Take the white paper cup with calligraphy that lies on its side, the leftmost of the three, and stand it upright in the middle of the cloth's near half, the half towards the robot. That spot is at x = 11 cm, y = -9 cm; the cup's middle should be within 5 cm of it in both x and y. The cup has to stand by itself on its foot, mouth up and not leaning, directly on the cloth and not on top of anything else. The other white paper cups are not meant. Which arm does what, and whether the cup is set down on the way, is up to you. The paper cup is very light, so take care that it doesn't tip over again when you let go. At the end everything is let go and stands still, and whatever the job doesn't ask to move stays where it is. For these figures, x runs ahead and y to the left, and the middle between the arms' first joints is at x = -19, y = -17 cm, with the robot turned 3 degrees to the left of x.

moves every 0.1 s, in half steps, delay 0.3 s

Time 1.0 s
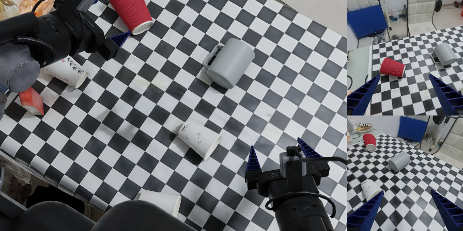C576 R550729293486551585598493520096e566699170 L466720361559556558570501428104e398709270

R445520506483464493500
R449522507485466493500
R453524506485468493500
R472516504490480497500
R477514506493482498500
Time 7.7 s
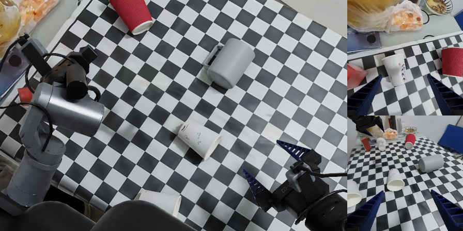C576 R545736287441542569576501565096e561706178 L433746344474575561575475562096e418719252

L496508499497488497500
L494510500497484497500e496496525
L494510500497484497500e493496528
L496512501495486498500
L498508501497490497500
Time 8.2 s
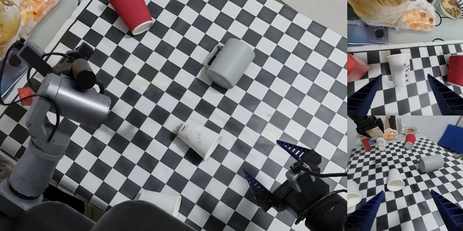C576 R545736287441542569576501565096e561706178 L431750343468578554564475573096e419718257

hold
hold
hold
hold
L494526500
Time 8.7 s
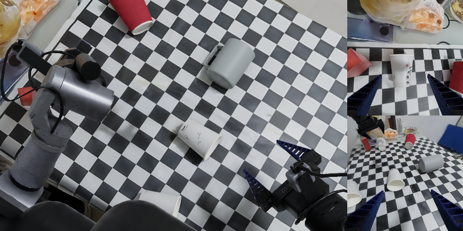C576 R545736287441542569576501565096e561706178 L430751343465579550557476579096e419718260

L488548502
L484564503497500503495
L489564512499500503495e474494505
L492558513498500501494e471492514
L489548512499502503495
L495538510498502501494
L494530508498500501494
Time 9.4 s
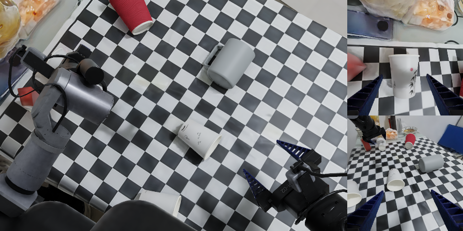C576 R545736287441542569576501565096e561706178 L428763346464579550556475579091e416718259

L496516508500500500494e488494513
L499504504500500500494e487494511
L501500502501502502494
L502500499500500500494
L500500500500500500494
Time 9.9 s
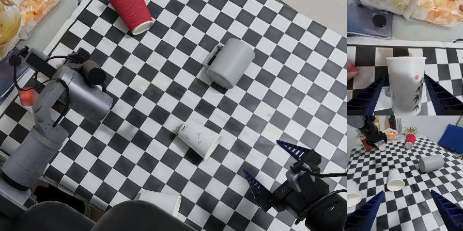C576 R545736287441542569576501565096e561706178 L427771348464579549556476579080e413717261

L500500500500500500494
L500500500500500500494
L500500500500500500494
L500500500500500500494
L500500500500500500494
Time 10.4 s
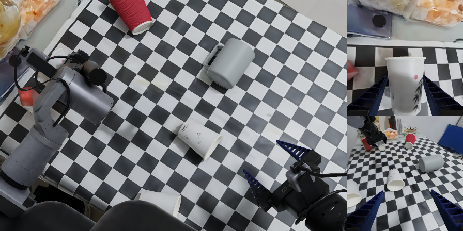C576 R545736287441542569576501565096e561706178 L427771348464579549556476579070e413716262

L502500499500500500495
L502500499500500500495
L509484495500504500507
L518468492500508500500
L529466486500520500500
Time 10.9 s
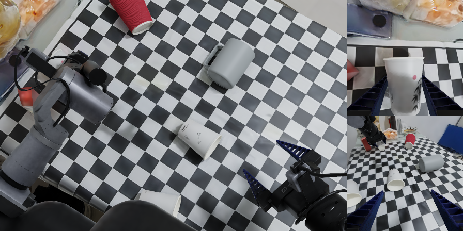C576 R545736287441542569576501565096e561706178 L427771348464579549556476579066e412716261

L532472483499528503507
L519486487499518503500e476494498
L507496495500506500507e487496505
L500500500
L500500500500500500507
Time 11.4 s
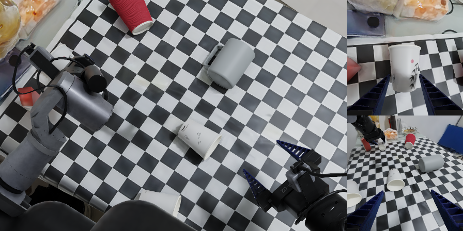C576 R545736287441542569576501565096e561706178 L433764345471579554567477570061e410716260

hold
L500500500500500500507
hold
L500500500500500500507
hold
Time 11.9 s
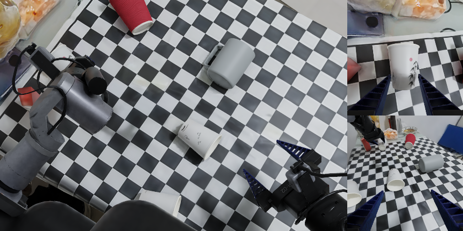C576 R545736287441542569576501565096e561706178 L432764345471579553567478570057e409715261

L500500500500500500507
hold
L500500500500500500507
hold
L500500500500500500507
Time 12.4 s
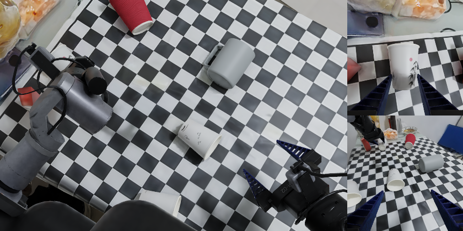C576 R545736287441542569576501565096e561706178 L432764345471579553567478570053e409715261

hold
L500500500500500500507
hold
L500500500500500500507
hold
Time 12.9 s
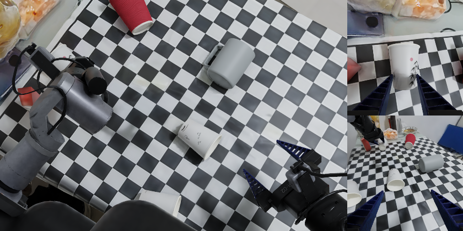C576 R545736287441542569576501565096e561706178 L432764345471579553567478570049e409715261

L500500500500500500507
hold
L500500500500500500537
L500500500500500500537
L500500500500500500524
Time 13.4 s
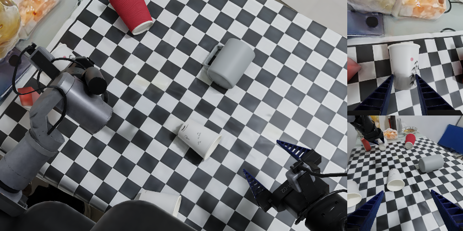C576 R545736287441542569576501565096e561706178 L432764345471579553567478570047e409715261

L500500500500500500505
hold
hold
hold
L489508512496500506500
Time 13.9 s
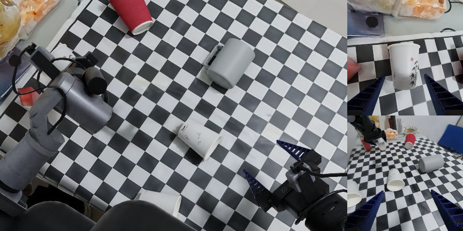C576 R545736287441542569576501565096e561706178 L432764345471579553567478570083e409715262

L481514524491498510500
L482512521493498509500
L488512515494498506500
L489516512494498506500
L491514511496500506500
L493510509496500506500
L496508508
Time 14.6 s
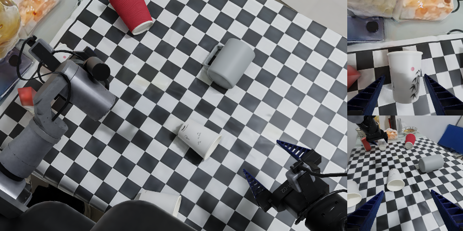C576 R545736287441542569576501565096e561706178 L429768349465580548567486573083e411715267

L498510507
L496512506
L496510506
L498506505
L499502503502500499495
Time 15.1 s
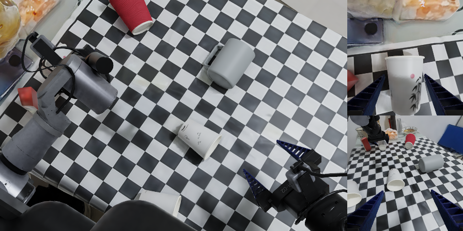C576 R545736287441542569576501565096e561706178 L427771351462580546568490573083e412714269

L501500502501500497495
L500500500500500500494
L500500500500500500494
L500500500500500500494
L500500500500500500494
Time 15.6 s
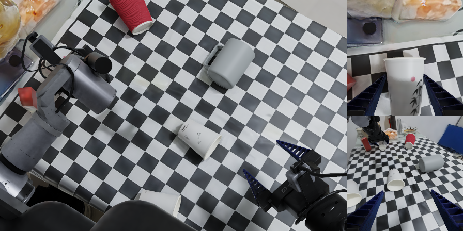C576 R545736287441542569576501565096e561706178 L427772351462580546567489573077e412714269

L500500500500500500494
L500500500500500500494
L500500500500500500494
L500500500500500500494
L500500500500500500495
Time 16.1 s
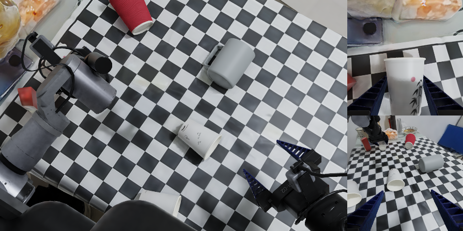C576 R545736287441542569576501565096e561706178 L427772351462580546567490573066e412714269

L500500500500500500495
L500500500500500500507
hold
hold
hold
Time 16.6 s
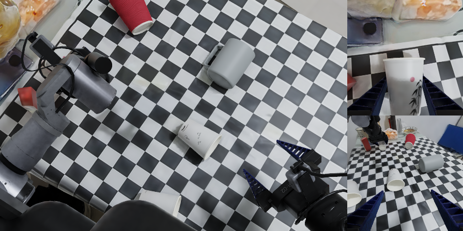C576 R545736287441542569576501565096e561706178 L427772351462580546567490573065e412714269

L513480494500504500500
L523460486500508500500
L539460478502522499500
L545472472499534498500
L555484462499538498500
L558486461502536499500
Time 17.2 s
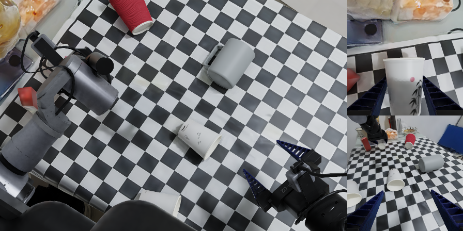C576 R545736287441542569576501565096e561706178 L431766349466580549572489568065e411714268

L538494474500522500500
L536496477500522500500e498504477
L551498465500530500500e496504472
L544500468499522498500
L541504471499524498500
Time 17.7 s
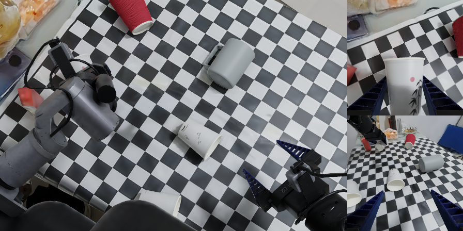C576 R545736287441542569576501565096e561706178 L442763342479580556587489548065e407714263

L553506465502532499500
L540506469500522500500
L537510472499524498500
L543514472499530498500
L531512474498522501500
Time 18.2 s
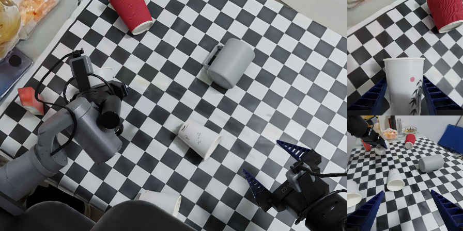C576 R545736287441542569576501565096e561706178 L454764334493580559596489527065e405714259

L525514481500522500500
L527518480500526500500
L521520480498522501500
L512520487500514500500
L506520492500508500500e497500486
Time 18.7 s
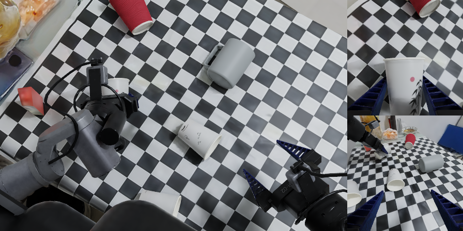C576 R545736287441542569576501565096e561706178 L463767328508580559599488503065e401713257

L504520492e502502487
L501512496
L499506498500500500520
L499502498500500500520
L501502497500500500513
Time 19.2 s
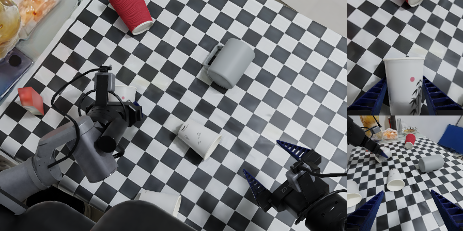C576 R545736287441542569576501565096e561706178 L465771326512580559599488496065e400713256

hold
hold
hold
hold
L499498498484502501500
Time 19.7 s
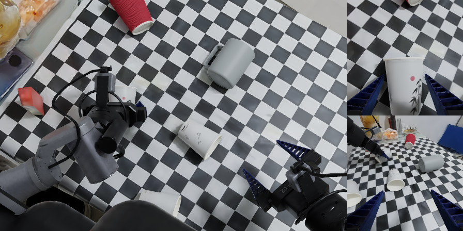C576 R545736287441542569576501565096e561706178 L465771326512580559599488496085e400713257

L499496496469504502500
L500486511468504500500
L500490506468504500500
L496492508469504502500
L498494507466504501500
L498494507466502501500
L498494507467502503500
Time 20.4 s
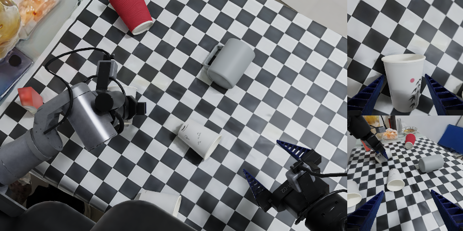C576 R545736287441542569576501565096e561706178 L466771324513593534599488495085e403712268

L499498504467504503500
L498498505466504501500e515466569
L497500503465504502500e512460570
L496500506467504503500
L498502501467504503500
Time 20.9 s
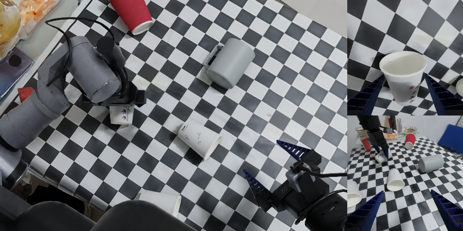C576 R545736287441542569576501565096e561706178 L466771323513599502599488495085e410708282

L498502501465502504500
L502502499465502502500e546454560
L502502499465504502500e555446561
L492502507480502505500
L499500503494498502500
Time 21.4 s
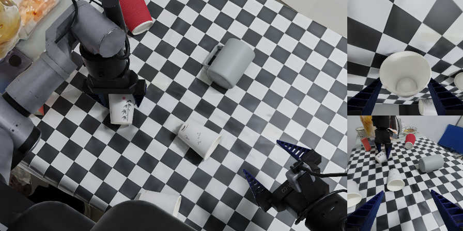C576 R545736287441542569576501565096e561706178 L465771323511595470599488495085e418700296

hold
hold
hold
hold
hold
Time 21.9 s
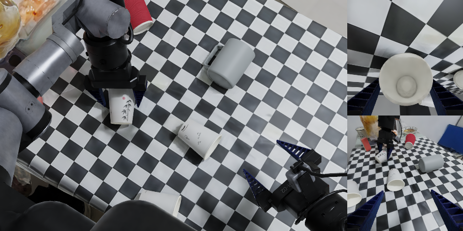C576 R545736287441542569576501565096e561706178 L465772323509591459599489496085e424694303

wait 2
L500500500500500500495
L500500500500500500495
L500500500500500500494
L500500500500500500494
L500500500500500500494
L500500500500500500494
L500500500500500500494
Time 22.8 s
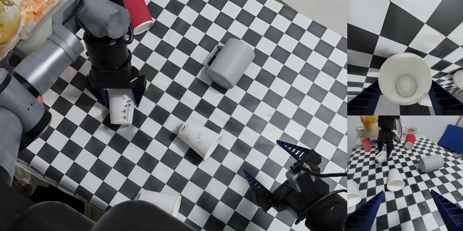C576 R545736287441542569576501565096e561706178 L465772323509591459599488496078e424694303

L500500500500500500494
L500500500500500500494
L500500500500500500494
L500500500500500500494
L500500500500500500495
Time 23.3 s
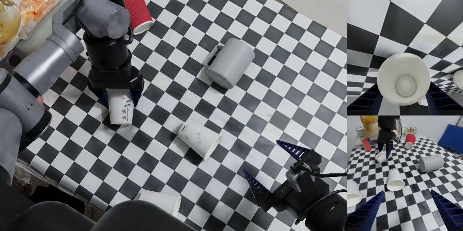C576 R545736287441542569576501565096e561706178 L465772323509591459599488496067e424694303

L500500500500500500495
L502484499503504497507
L503470497506506494500
L507468495513512489500
L508474493518518485500e439490494
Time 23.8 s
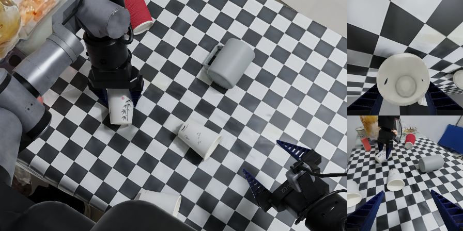C576 R545736287441542569576501565096e561706178 L465771323509591459599488495066e423694303

L504486494511512490500e456486501
L494498496504504499500
hold
hold
hold
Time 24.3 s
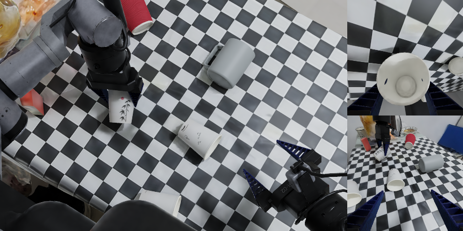C576 R545736287441542569576501565096e561706178 L466765322514593467597481485066e414693302

hold
L507490495510510492500
L513480489522520484500
L518476483527524480500
L518478479525524481500e444486484
L519480476525524481500e446484485
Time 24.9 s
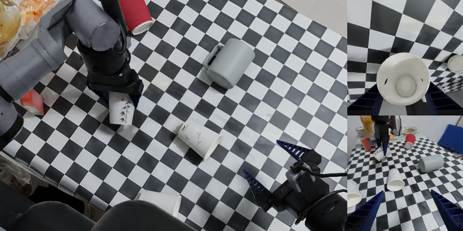C576 R545736287441542569576501565096e561706178 L468763321517595473595476478066e409693300

L518484473526524483500
L524488471525524481500
L524486473525524481500
L524488471523522481500
L526490470525522481500
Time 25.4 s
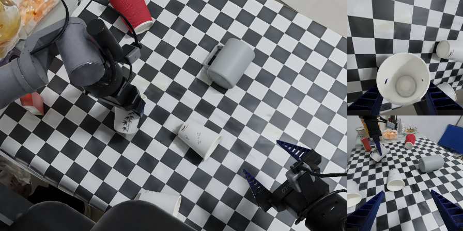C576 R545736287441542569576501565096e561706178 L473759316529595489584469455066e398692295

L527494469525524481500
L527496467523524481500
L525498468523522481500
L526500466523522481500
L526504466523522479500
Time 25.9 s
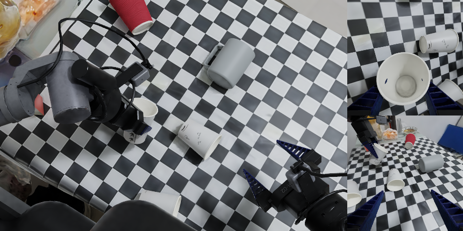C576 R545736287441542569576501565096e561706178 L480756310545589503566469432066e389693286

L526506466523522479500
L520508467523522481500
L523508469523522481500
L520514472523522481500
L518516473523522481500
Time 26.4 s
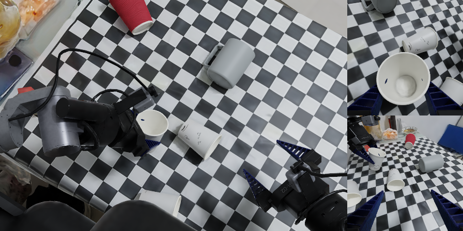C576 R545736287441542569576501565096e561706178 L488756302564576512543477413066e382694275

L511522477524522483500
L512524481524522483500
L503518490512512492500e497500492
L501518491510510492500
L506516494515512488500
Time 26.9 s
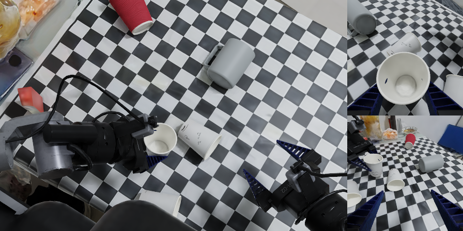C576 R545736287441542569576501565096e561706178 L493758296578561512523491403066e379694269

L501522491514514491500
L501512497509508495500
L500512500
L504512499
L504514499
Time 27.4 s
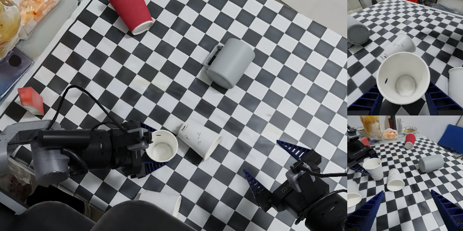C576 R545736287441542569576501565096e561706178 L494762294584552510512501401066e379692271

L502514499
L502512499
L502506499
L499506498
L497506499
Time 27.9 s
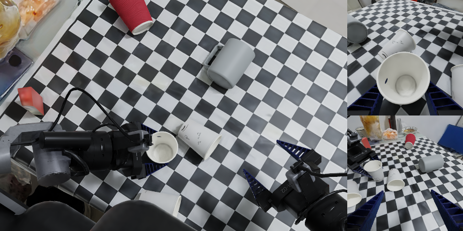C576 R545736287441542569576501565096e561706178 L494764294585552510512501401066e379693271

L497504499
L497504499
L497504499
L497504499
L497506499
L497504499
L498504501
L498504501
L497504499
L497504499
L498504501
L498504501
L497504499
L497504499
L498504501
L498504501
L497504499
L497504499
L498504501
L498504501
L497504499
L497504499
L498504501500500500530
L498504501500500500530
L500502500500500500519
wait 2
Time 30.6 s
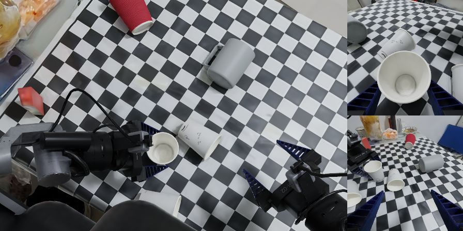C576 R545736287441542569576501565096e561706178 L494765294585552510511501401085e380693271

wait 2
L483482500500500500508
L465468497500500500508
L453444493499500498505
L451426492
L457414492
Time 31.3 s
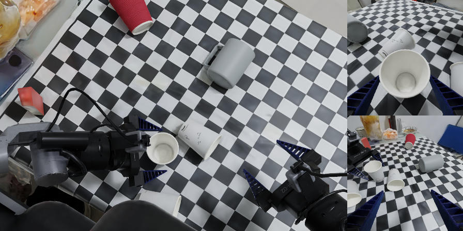C576 R545736287441542569576501565096e561706178 L491762294584553510511502401103e376688271

L463412492
L481446494
L497482497
hold
hold
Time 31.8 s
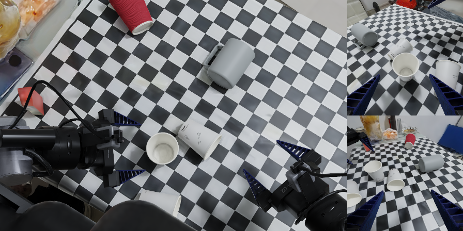C576 R545736287441542569576501565096e561706178 L481745292585552510511502401103e367673271

hold
hold
hold
hold
hold
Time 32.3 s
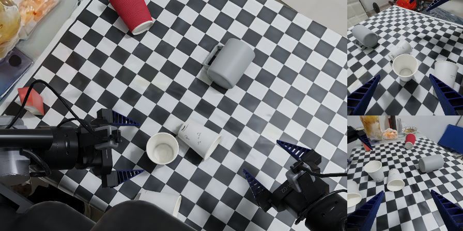C576 R545736287441542569576501565096e561706178 L481744292585552510511501401103e367671271

hold
hold
hold
hold
hold
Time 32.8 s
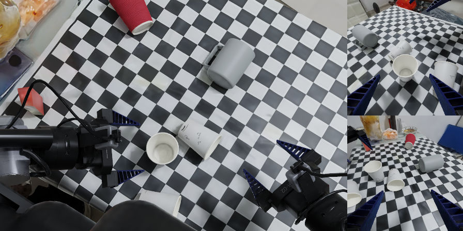C576 R545736287441542569576501565096e561706178 L481744292585552510511501401103e367671271

done
